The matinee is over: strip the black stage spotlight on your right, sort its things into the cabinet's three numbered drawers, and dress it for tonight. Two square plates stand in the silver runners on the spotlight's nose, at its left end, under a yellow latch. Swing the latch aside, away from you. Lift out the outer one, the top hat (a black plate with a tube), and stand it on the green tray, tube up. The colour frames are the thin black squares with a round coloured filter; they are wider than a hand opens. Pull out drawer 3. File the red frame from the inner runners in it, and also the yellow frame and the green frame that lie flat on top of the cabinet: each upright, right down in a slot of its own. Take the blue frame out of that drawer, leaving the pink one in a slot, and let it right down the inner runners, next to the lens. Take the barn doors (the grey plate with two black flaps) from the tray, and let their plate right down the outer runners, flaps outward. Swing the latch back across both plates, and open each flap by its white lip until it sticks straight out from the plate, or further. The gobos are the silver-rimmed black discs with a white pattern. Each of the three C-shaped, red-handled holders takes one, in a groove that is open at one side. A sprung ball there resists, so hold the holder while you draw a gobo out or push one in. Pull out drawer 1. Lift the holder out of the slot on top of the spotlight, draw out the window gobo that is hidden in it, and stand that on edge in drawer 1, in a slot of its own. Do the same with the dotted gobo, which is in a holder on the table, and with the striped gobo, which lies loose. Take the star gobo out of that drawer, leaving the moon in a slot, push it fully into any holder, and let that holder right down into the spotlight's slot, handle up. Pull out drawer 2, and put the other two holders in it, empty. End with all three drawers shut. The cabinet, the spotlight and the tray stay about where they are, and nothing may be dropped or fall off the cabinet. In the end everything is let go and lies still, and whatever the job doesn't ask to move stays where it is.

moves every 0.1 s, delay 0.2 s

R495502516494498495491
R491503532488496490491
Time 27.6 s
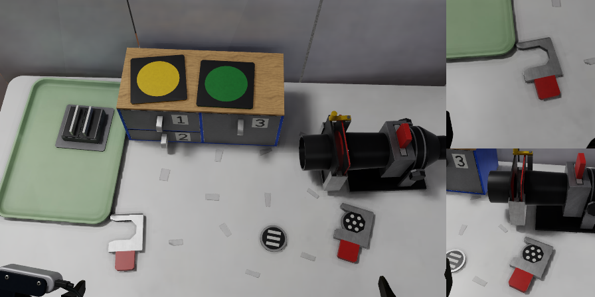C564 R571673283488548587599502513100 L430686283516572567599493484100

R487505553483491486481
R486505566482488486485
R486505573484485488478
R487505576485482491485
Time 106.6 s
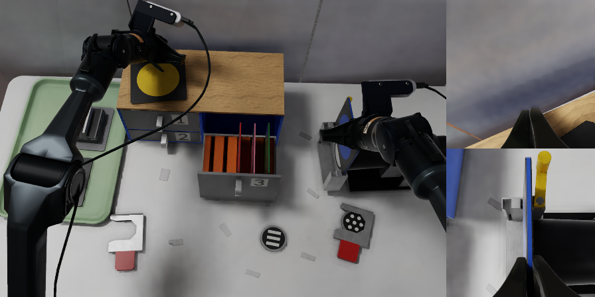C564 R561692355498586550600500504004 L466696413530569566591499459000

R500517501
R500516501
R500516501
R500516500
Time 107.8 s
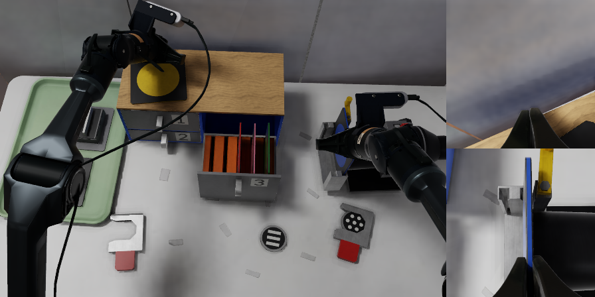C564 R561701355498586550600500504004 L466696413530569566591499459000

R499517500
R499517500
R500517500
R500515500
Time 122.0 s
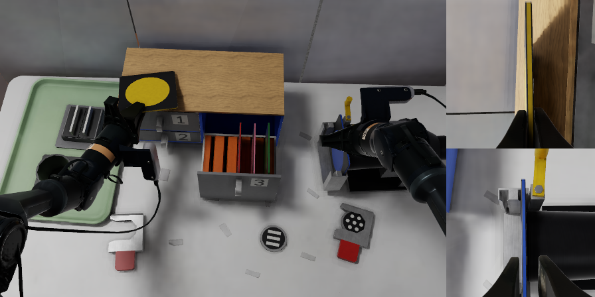C564 R561694353499587550600499504012 L457694371539523589505596473004

hold
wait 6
L500490496
L500481492
L501477491
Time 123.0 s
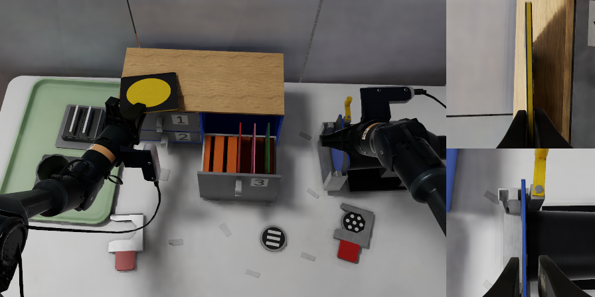C564 R561694353499587550600499504012 L458694370539523589505596473004

L501477491
L505481492494499497497
L508484491487498493497
L515480487476494486497
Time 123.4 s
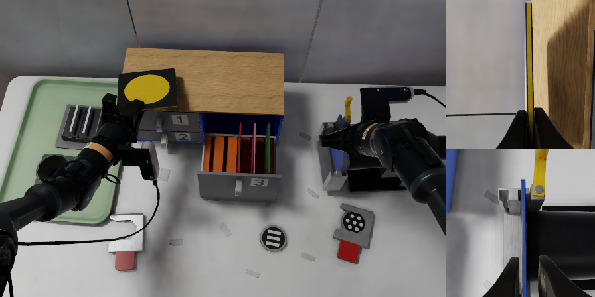C564 R561694353499587550600499504012 L458687368539524589506596472004

L520472483469490480497
L524469481465483477497
L525471480464478477497
L526480482465472477497
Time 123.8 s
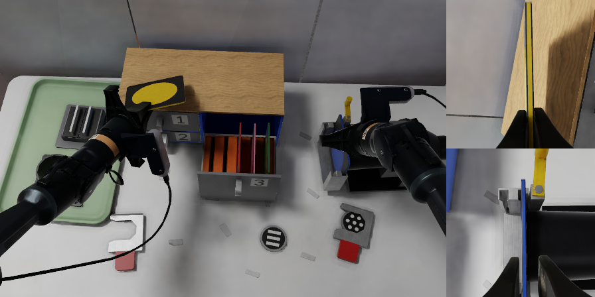C564 R561694353499587550600499504012 L465681363538543582526580446004

L525485485467467477497
L523490490471464479497
L523496491473462479497
L524498490476459480497
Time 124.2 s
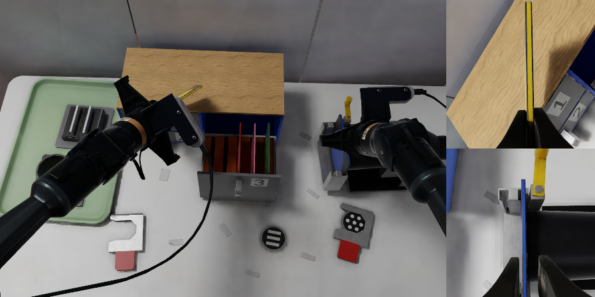C564 R561694353499587550600499504012 L476674358526564572562546437004

L524497490478458481497
L524495489481457482497
L523494489483457483497
L517495489487465487497
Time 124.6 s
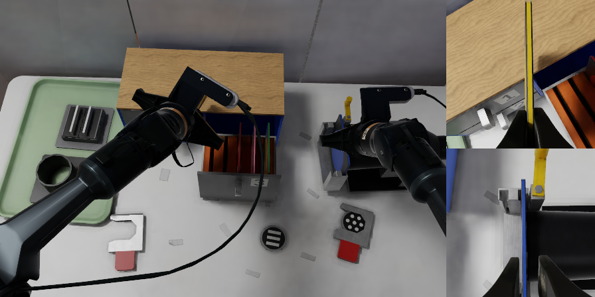C564 R561694353499587550600499504012 L486674355510577562592516465004

L511497490490474490497
L503498493494485495497
L499498496497493498497
L498497497498497500497
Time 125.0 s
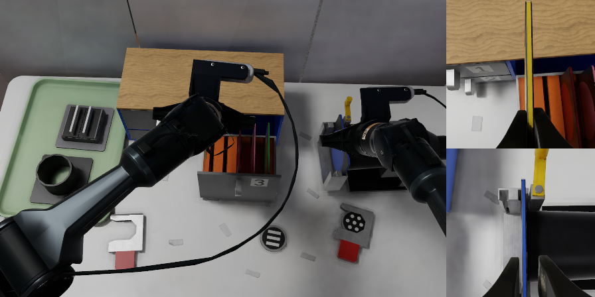C564 R561694353499587550600499504012 L492673353501583555600501496004

L498497497
L498497497
L498498497
L498498498
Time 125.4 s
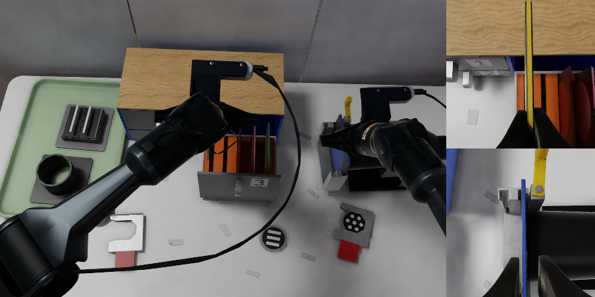C564 R561694353499587550600499504012 L491673353500584555600501498004

L499498499
L499498500
hold
hold
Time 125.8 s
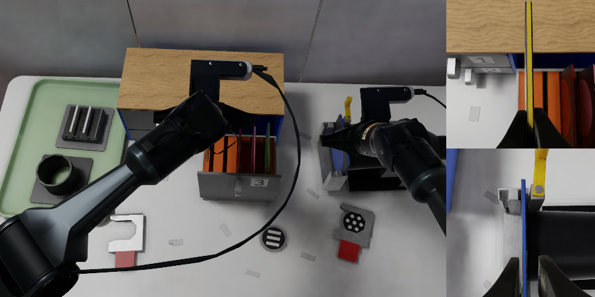C564 R561694353499587550600499504012 L491673352500584554600501499004

hold
L500503502
L501506503
L501513504
L501521504
L501534504
L500545504
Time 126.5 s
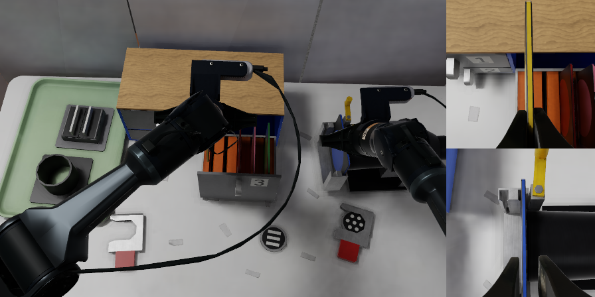C564 R561694353499587550600499504012 L492675352500584554600501498004

L499550504
L499551504
L499540504
L499529503
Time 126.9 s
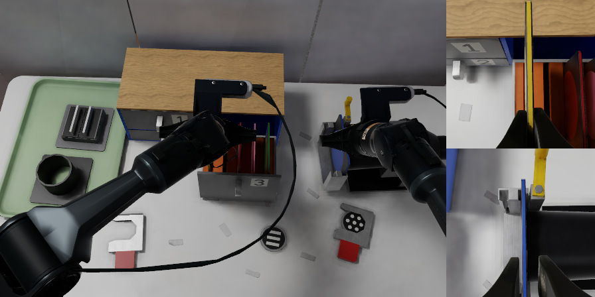C564 R561694353499587550600499504012 L492690352500585553600502498004

L499515503
L498507503
L498504502
L498503502
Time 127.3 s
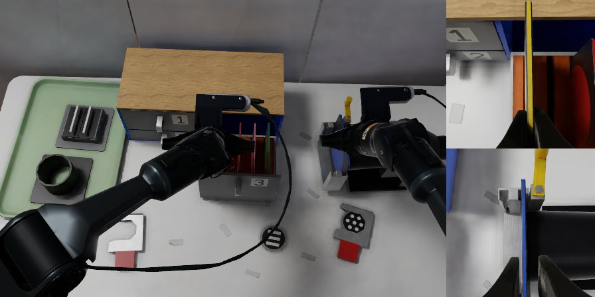C564 R561694353499587550600499504012 L492696352500585553600501499004

L498503502
L498503502
L498503501
L498502501
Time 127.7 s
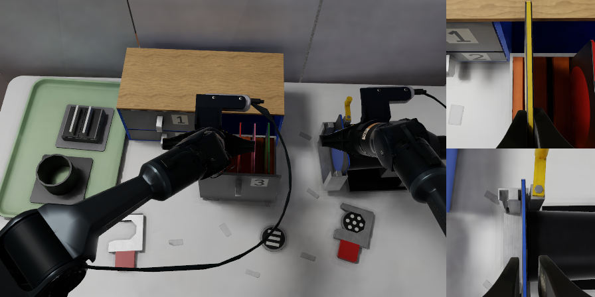C564 R561694353499587550600499504012 L492696352500584554600501499004

L498502501
hold
hold
hold
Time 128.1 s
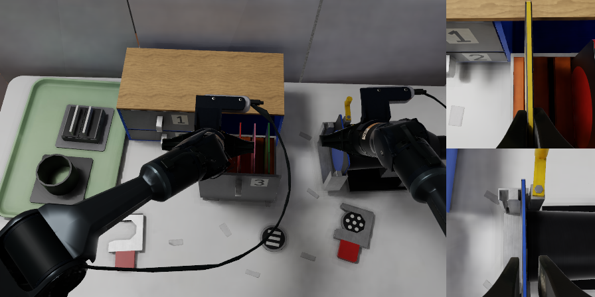C564 R561694353499587550600499504012 L492697352500584554600501498004

hold
L500503500
L499506500
L499505500
L500506500
L500507501
L500508501
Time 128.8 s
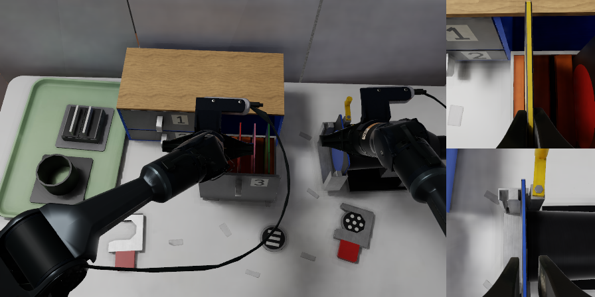C564 R561694353499587550600499504012 L491699352500584554600501498004

L500509501
L500509501
L500510500
L500513500
